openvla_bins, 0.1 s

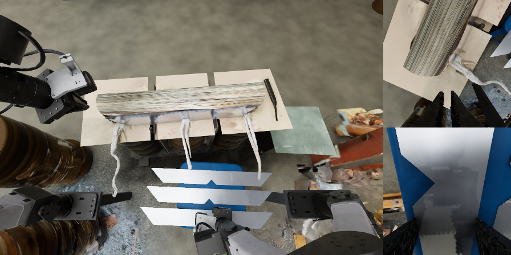R 108 366 621, -1 30 95, 7 -95 30, 59. L -284 -57 408, 21 10 97, 49 85 -19, 10. Camera 1065, 0 -35 -94

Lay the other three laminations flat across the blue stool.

128 128 130 128 128 128 151 128 128 128 128 128 128 28
